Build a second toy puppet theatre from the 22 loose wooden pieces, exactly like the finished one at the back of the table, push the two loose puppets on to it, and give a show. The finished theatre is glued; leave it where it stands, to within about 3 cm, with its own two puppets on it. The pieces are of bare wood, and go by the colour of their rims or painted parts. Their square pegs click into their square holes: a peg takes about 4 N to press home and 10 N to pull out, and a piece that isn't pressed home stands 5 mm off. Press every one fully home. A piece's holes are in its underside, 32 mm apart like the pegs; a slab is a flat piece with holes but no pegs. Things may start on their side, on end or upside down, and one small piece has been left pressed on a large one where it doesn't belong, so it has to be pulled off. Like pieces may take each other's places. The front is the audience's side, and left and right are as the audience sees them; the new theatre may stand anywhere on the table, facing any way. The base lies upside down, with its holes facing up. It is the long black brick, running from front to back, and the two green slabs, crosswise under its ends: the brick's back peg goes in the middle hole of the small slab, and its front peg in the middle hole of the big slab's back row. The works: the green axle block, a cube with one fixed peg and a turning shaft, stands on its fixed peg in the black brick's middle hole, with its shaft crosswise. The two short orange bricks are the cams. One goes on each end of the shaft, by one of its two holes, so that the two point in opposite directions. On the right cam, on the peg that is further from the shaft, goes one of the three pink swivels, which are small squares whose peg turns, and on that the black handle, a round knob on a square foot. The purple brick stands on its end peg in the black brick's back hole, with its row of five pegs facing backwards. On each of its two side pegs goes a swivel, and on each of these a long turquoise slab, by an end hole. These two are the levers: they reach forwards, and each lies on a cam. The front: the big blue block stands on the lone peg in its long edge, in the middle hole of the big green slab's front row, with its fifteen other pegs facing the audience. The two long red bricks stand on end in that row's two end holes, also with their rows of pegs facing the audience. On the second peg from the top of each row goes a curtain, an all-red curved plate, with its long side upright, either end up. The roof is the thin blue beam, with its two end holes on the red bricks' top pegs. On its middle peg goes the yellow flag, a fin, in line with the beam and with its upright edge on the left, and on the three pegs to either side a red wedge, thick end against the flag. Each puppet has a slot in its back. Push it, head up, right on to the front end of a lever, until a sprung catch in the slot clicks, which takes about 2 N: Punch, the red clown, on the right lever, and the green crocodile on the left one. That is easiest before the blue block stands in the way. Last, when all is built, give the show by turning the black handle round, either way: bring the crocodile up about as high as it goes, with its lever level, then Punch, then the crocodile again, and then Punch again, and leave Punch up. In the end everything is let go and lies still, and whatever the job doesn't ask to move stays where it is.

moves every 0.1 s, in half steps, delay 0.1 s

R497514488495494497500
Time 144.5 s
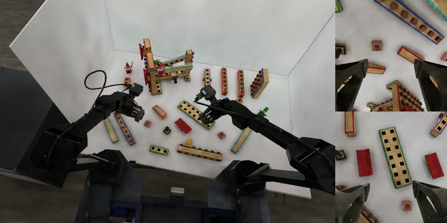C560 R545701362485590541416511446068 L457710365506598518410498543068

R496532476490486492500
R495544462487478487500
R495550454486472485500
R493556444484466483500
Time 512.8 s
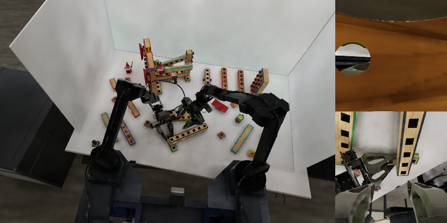C560 R515719359447579470456505590052 L503745348534548419591505541031

R513470528 L500498500
R511466530505502503500 L499494502
R514464532505500505500 L500488502
R514462532505502505500 L500486502
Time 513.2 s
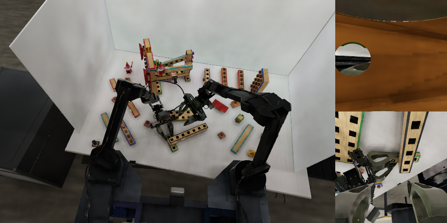C560 R517716362446578470456505590052 L503745348534548419591506541031

R514462534505502505500 L500480502
R514462534505500505500 L500476502
R516464531505500505500 L503472503
R513468530507502504500 L502476501
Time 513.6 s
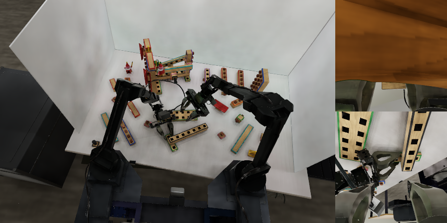C560 R519712366445578470456504590052 L503744349534548419591506542031

R527446547512500507500 L502442501
R545424570516498509500 L500410502
R561408584523498509500 L502380526505498503490
R568406587529496508500 L502370545508496506490
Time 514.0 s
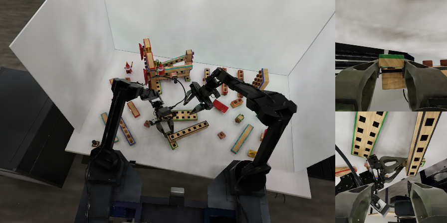C560 R525705373443577473455497589052 L504735349534549419590508542031

R565406585536494506500 L494372563513494513490
R565404583542494503500 L491374574516494517490
R566402581545494500500 L486374579520490522490
R568402579547494499500 L482372574522488524490
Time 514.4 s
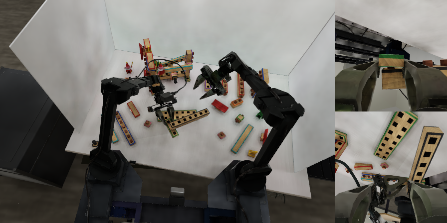C560 R536691387442580486451479585052 L503716359530557423587516546031

R543434552533496499500 L484402555518490516490
R519466528518500500500 L490430537514494509490
R499486513509500502500 L492448527512496506490
R492488510509498502500 L495452522509496504490
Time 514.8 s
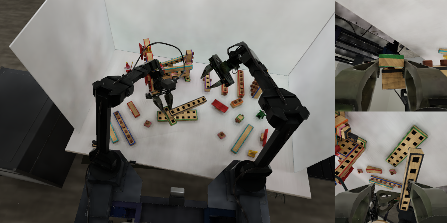C560 R543684394443582497449467580052 L500703367527566430582523552031

R492492508506498501500 L494454520509496504490
R491496506 L497456521511494502490
R491500506 L496458519511496502490
R491500506 L494460518509496502490
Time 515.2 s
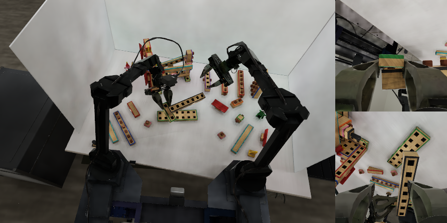C560 R542684395443582499449466579052 L499698369525569432580525555031

R493504504 L498462517508496500490
R493500504 L497466515508498500490
R494500501 L497466515508496500490
R494498501 L499466513508498498490
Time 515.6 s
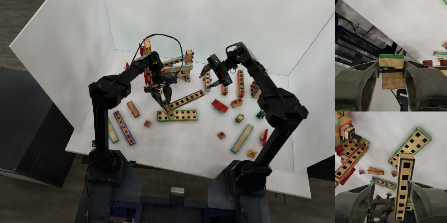C560 R541685396443582499449465579052 L498695370524571434578526556031

R496498501 L497466513508496498490
R496500501 L496468511506496501490
R496496501 L498468511506498501490
L500470510508498498490
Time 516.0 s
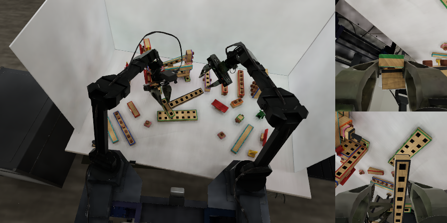C560 R541685396443582499449465579052 L498693371524572435577527558031

R496496501 L498470511508498498490
R496498501 L498468511508496498490
R496498499 L496470511506498501490
R498496500 L498468511508498498490
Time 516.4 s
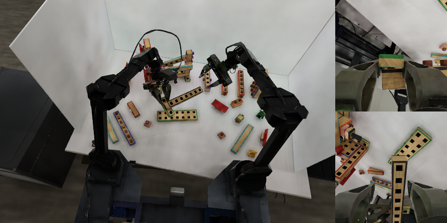C560 R541685396443582499449465579052 L497692372524573436576527559031

R496496501 L498468511508498498490
R498498500 L498470511508496500490
R496498501 L498470511508496500490
R496496501 L500472508508498498490
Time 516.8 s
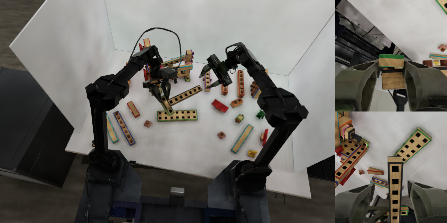C560 R541685396443582499449465579052 L497690372523574437575528561031

R498498500 L500474508505500497490
R496496501 L500480508505500497490
R496498501 L499480506505500497490
R496498501 L499482506505498497490
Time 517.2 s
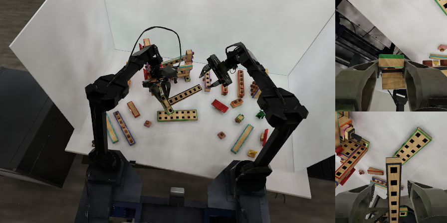C560 R541685396443582499449465579052 L496689373523575438574528561031

R496496501 L501478506505498497490
R496496501 L501480506505500497490
R498498500 L500480508505498497490
R496496501 L501480506505500497490
L502482508505500495490
R498496500 L502480508505500497490
R497496503 L500480508505498497490
R497496503 L501482506505500497490
R499498502 L501482506505500495490
R496496501 L501480506505500495490
R496496501 L501480506505500495490
R494496499 L499482506505498497490
L501482506
R496494501 L501482506505500497490
R497496503 L502482508505500497490
R498496500 L501482506505498497490
R496496501 L501482506505500497490
R496498501 L501482506505500497490
R496498501 L499482506505498497490
R498496500 L503480505505500495490
R499496502 L501482506
R497514505502500508500 L503480503505500495490
R498530509502500516500 L501482506
R498546511500500518500 L501482506505500495490
R503548512498502519500 L501482506505500497490
R504534507497502513500 L501482506
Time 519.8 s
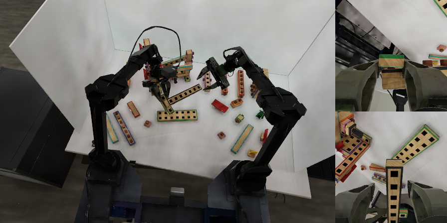C560 R539690397436577499450459576052 L496689373523575438574528561031

R497524505497502507500 L503482505505500495490
R492518500 L501482506505500495490
R485518499 L501480506505500495490
R483516498 L501480506
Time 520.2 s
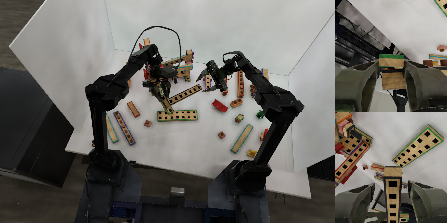C560 R538694397433574499452458577052 L496689373523575438574528561031

R483516496 L501482504
R485514495 L503480505505498495490
R491510496 L503480505505500495490
R493510497 L501482506505500497490
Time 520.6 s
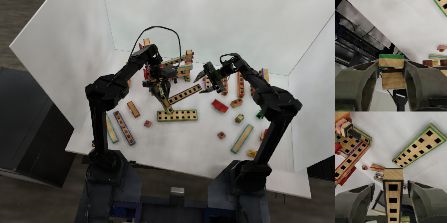C560 R536697397433574499452458577052 L496689373523575438574528561031

R489512498 L503482503
R491512496 L501480506
R495508495 L501482504
R498504499 L501482504
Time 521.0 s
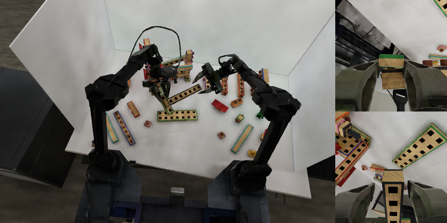C560 R534698397433574499452458577052 L496689373523575438574528561031

L503482505505500495490
L501482506505500495490
L503480505505500497490
L501482506
L503482503505500495490
L501482506
L501482506505500497490
L501484506
L501480504505500495490
L501482506
L501484506
L501480506505500495490
L501482506505500495490
L503482503
L501482506505500497490
L501482506505500497490
L501482504
L501482506505500495490
L501482506505500497490
L501482506
L501482506505500497490
L503482503505500495490
L501482506505500495490
R500500500500498500460 L501482504
R500498500500498500460 L503482503
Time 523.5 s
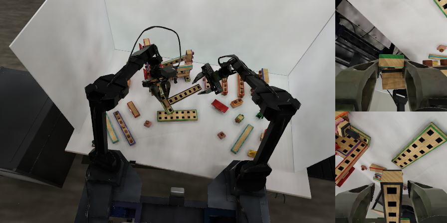C560 R534699397432574498452458577045 L496689373523575438574528561031

R502500501500500500462 L501482506
R499500502500500500469 L503482503505500497490
R500498502500500500469 L503482503
R499498502500500500469 L503482505505500497490
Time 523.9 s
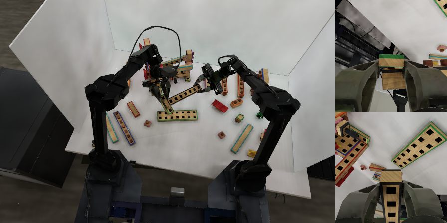C560 R534699396433574497452459577032 L496689373523575438574528561031

R500496502 L503482503
L501482506505500497490
L503482503
R501498504 L503480505505500497490
L503482505505500495490
L503480505505500495490
R501498504 L503482505
R501498504 L503482505505500497490
R499496504 L503482503
R501498504 L501482506505500497490
R499498504 L501482506505500497490
R499496506 L503484505505500497490
R499498504 L501482506505500495490
R501498504 L501482506505500495490
R499496504 L502482508505500497490
R501498504 L501484506
R499498504 L503482505505498497490
R499498504 L503482505505498495490
R499498504 L503484505505500497490
R501496504 L503482505505500497490
R501498504 L503482505505498497490
R499496506 L503482505505498497490
R499498504 L503482505505500497490
R499496506 L503482505505500495490
R499498504 L501480506505500495490
R501496506 L501482506505498497525
R499498504 L503482505505500497525
R501498504 L503484505505500495521
R499496504 L501482506505500497500
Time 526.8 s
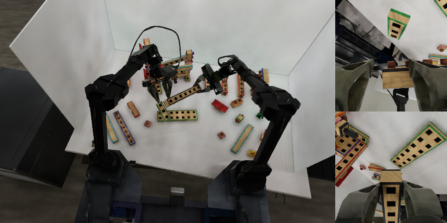C560 R534699396433574497452459577031 L496689373523575438574528561053

R499496504 L503484505
R499496504 L503482505
R499498504 L501482506505500497500
R499496506 L503482505505500497500
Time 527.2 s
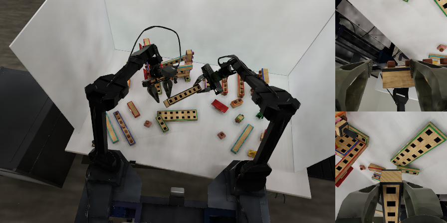C560 R534699396433574497451459577031 L496689373523575438574528561055

R499496504 L501484506505500497500
R499496502 L500472510
R499496506 L497462515
R497496505 L496456517
R497496505 L496462519
R497500503502496500490 L490462519502492500500
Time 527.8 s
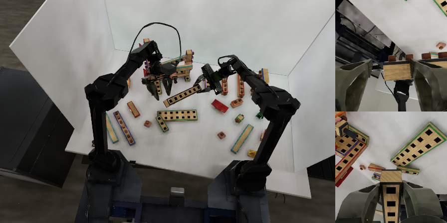C560 R534699396433574497451459577031 L496685374523575438575527561055

R492502500503492497490 L486464518503490503500
R485502499503488495490 L484462518505488503500
R483500498503488497490 L485462516507490503500
R480508494503484495490 L482468512508486506500
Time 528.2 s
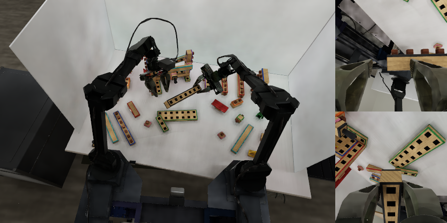C560 R534700396434575495448460576031 L494681376524576439571529564055

R475514489503478493490 L479476509506482509500
R473516488503474493490 L477482507506478509500
R475512491503480495490 L481488505504484507500
R477510491503482495490 L478488503504484509500
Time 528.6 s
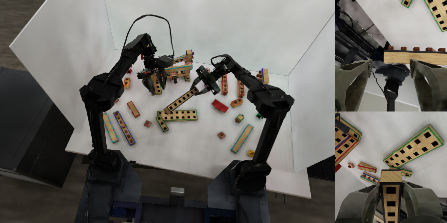C560 R531703395438578488439462569031 L491679378525578443562532571055

R475512489503478495490 L478490503504480509500
R472518486503474493490 L476488502504478509500
R474516486503476493490 L476488504504480509500
R474514486503478493490 L474490502504480509500
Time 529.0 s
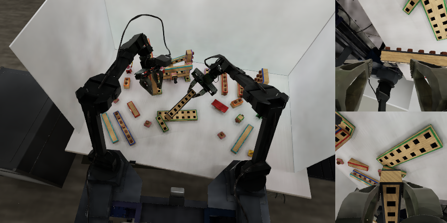C560 R528707393443580481430464561031 L487679378526580447552535578055

R474514486503476493490 L476492502504480509500
R474516486503474493490 L474490504505476511500
R479512489501478496490 L478492503504480509500
R478514487501478494490 L478490501504480509500
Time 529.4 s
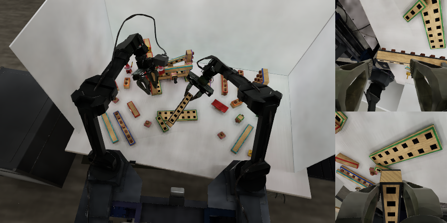C560 R524710390449582474421467551031 L484679379527583451539537584055

R478516487503476493490 L476492502504480509500
R476518485503474493490 L471492501504476509500
R478514487503478495490 L476492502504480507500
R480512486503478495490 L476494502504480507500
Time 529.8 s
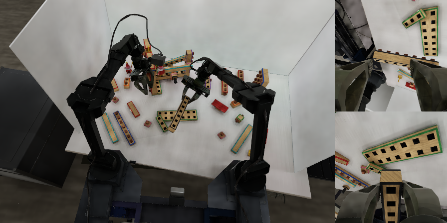C560 R522714388456584468413470540031 L480679379527585455526539588055

R480514486503476493490 L476494502504478509500
R478516485500474492490 L471494501505476511500
R478512487501478494490 L478492501504482507500
R483512488501478496490 L478496501504480507500
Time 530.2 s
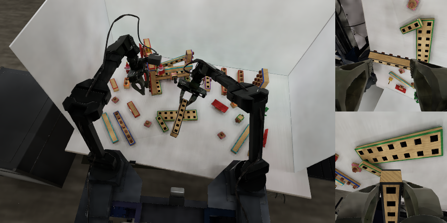C560 R519718385464586463408474529031 L476679379528587459512539591055

R483514488503476493490 L475496498502476510500
R480518484502474491490 L471494499505474511500
R481512488503480495490 L478494501504482507500
R482512486501480496490 L477494499504480507500
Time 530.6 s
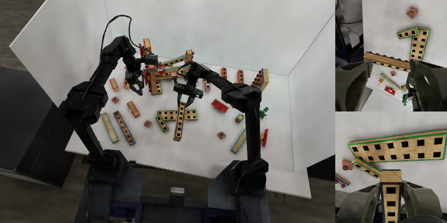C560 R517721383473587459404478517031 L472679379527589463498538592055

R485514487501476494490 L475496498504478507500
R480518484500474492490 L471496499504474509500
R481512488503478495490 L477496499504480507500
R486514491503486497490 L480496501504482507500
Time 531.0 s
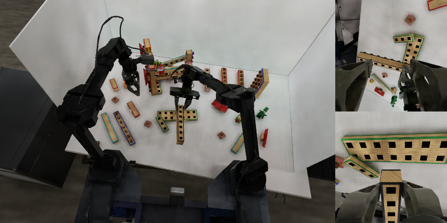C560 R515725381482588455402482505031 L468680378527591468484537591055

R493520497502492500490 L481498498503482505500
R496526499 L475498498504480507500
R492528500502494500490 L475498498504480507500
R493518497502494500490 L482496500503484505500
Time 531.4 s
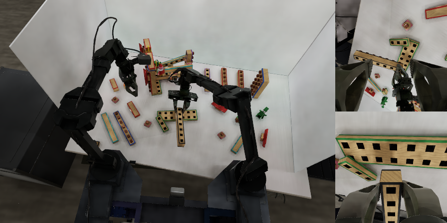C560 R514730380485588455401483501031 L465680378526592472473535590055

R494506499 L477498499504480507500
R492498502 L470500497504472509500
R494496499 L470498497504474509500
R491494498 L468500495504472509500
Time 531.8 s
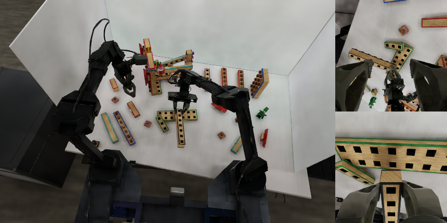C560 R514732380485588454401484500031 L461680377525594476460533586055

R491494498 L466502496504470509500
R494494499 L468500495504472509500
R494494499 L468502495504470509500
R492492500 L466504494504470509500
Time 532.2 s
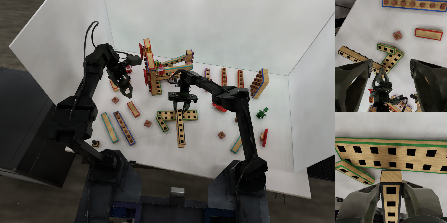C560 R514732380485588454401484500031 L455681376523596482444529578055

R494496499 L470502493504472509500
R494492499 L468504493504470509500
R494492501 L468502493504470509500
R494496499 L468504493504472507500
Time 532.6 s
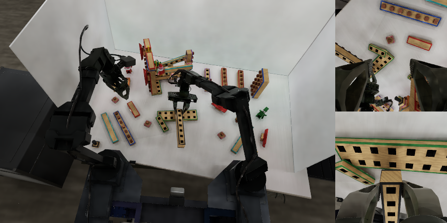C560 R514732380485588454401484500031 L450682374521597487430524567055

R494492499 L467504491506470507500
R491492498 L467504491506468509500
R494492499 L470504493506472509500
R491494498 L470506493506470507500
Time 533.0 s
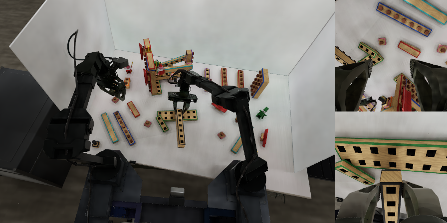C560 R514732380485588454401484500031 L445682372518598493418519554055

R494494499 L467506491506468507500
R494494499 L469506491504472507500
R493492497 L471506490506472507500
R492494500 L469506489506470507500
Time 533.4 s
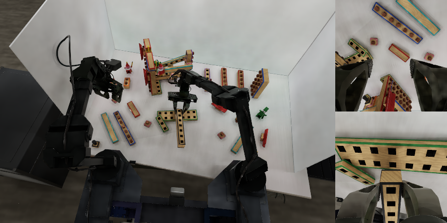C560 R514732380485588454401484500031 L440683370515599499409514539055

R493494497 L469506491506470507500
R492494500 L469508491504470507500
R494494499 L471508488504470507500
R493494497 L473508488506472507500
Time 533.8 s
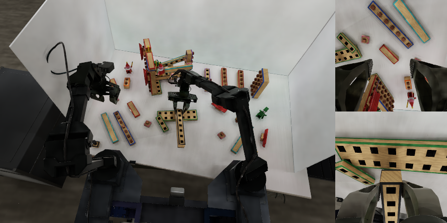C560 R514732380485588454401484500031 L436684368511599504403510522055

R494492501 L478506495505482505500
R496494499 L480506494503482503500
R494492499 L480506494503482503500
R491494498 L478508493503480505500
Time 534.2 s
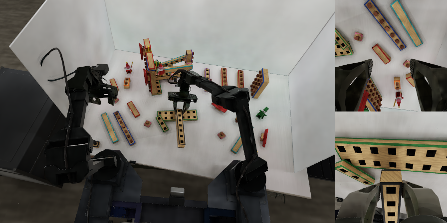C560 R514732380485588454401484500031 L432685366508599508401507510055

R494492501 L478506495503480505500
R494494499 L483506496503484503500
R494494499 L485506495503486503500
R494492499 L485504495503486503500
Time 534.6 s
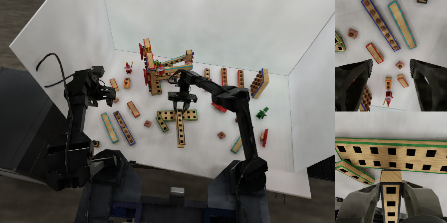C560 R514732380485588454401484500031 L430686364505599510400505500055

R494494499 L485504497503486503500
R492494500 L485504497503488503500
R492492500 L485506497502488501500
R491494498 L485508495502488501500
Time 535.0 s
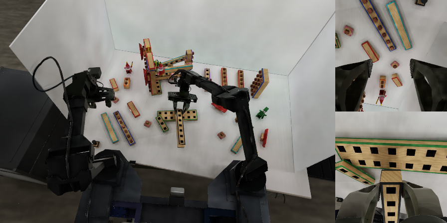C560 R514732380485588454401484500031 L428686363503599512400504493055

R494494499 L483504498503486503500
R493494497 L487504497501488504500
R491494498 L487504499501490504500
R494492499 L487506497503490503500
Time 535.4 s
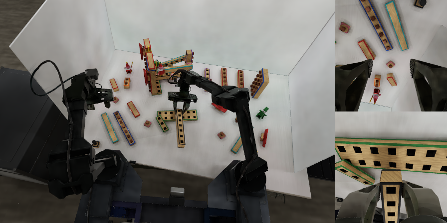C560 R514732380485588454401484500031 L426687362501599514401503486055

R494492499 L487506497502488501500
R494494499 L485506497502488501500
R491492498 L487506497500488502500
R493494497 L489506498500492502500
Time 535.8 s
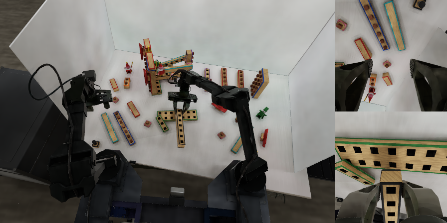C560 R514732380485588454401484500031 L425688361500599516402503481055

R496494501 L492504502
R496494499 L493502504
R496492501 L493502504
R496494501 L493502504
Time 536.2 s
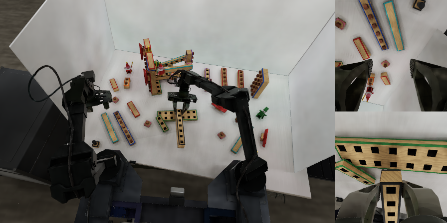C560 R514732379486588454401484499031 L425688361499599516402503479055

R496492501 L492502502
R494494499 L494502501
R494494499 L492502502
R496492499 L492502502
R496494501 L494504501
R496492501 L495502503
R497494503 L495500503
R497492503 L495502503
R496494501 L495500505
R496494501 L495502503
R497492503 L495502503
R496494501 L493502504
R494494501 L495502503
R498494500 L495502503
R496494501 L493502504
R496494501 L495504503
R498496500 L495504503
R496494501 L495502503
R496494501 L495502503
R496494501 L495504503
R495498495 L495502503
R492500492503496503490 L493502504
R494500491 L493502504
R494502491501496506490 L495502503
R494498493503496505490 L495502503
R496502491 L495502503
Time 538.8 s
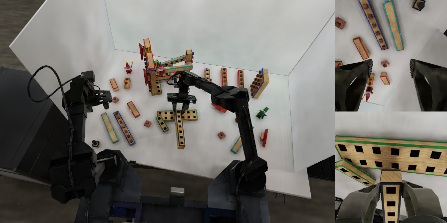C560 R513734379485588455402482497031 L425688361499599516402503479055

R496504493 L495502503
R495500495 L495502503
R497502495 L495502503
R497502495 L495502503
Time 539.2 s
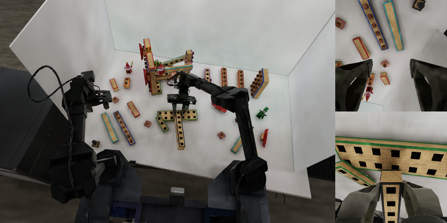C560 R513735378484588456402481497031 L425688361499599516402503479055

R498504492 L495502503
R498506490 L495502503
R498508490 L495504503
R498506492 L495502503
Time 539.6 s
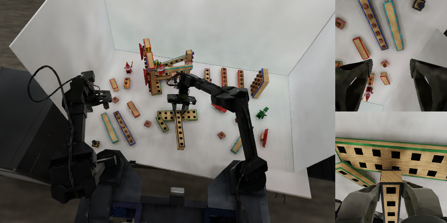C560 R513736379484589456402480497031 L425688361499599516402503479055

R498508492 L495502503
R498506492 L495502503
R499506494 L495502503
R498508492 L494504501
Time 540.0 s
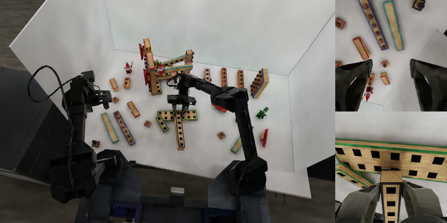C560 R513737379484588456402481497031 L425688361499599516402503479055

R500500500500500500490 L493502504
R500500500 L495502503
L495502503
L495502503
R501508498 L495502503
R507516496496500499490 L495502503
R511514502 L495500505
R516514509 L495502503
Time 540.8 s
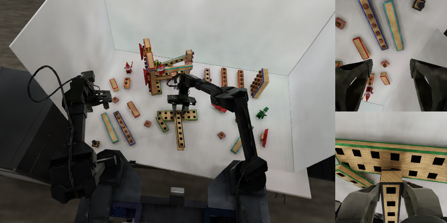C560 R513737379483588456402480497031 L425688361499599516402503479055

R519514512500502498490 L495502503
R522512515 L497502503
R527514518503502497490 L497502503
R532514521503504495490 L497502503
